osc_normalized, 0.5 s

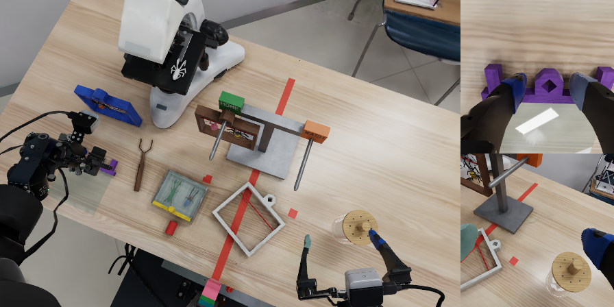R 245 -168 227, 85 42 -32, 48 -87 12, 99. L 233 384 13, 22 2 -98, 1 -100 -1, 41. Camera 160 -3 820, 25 10 -96, 38 -93 0

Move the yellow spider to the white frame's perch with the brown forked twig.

[0.000, 0.000, 0.000, 0.000, 0.000, 0.000, -0.99, 0.003, -0.019, 0.114, -0.011, 0.004, -0.007, 0.15]
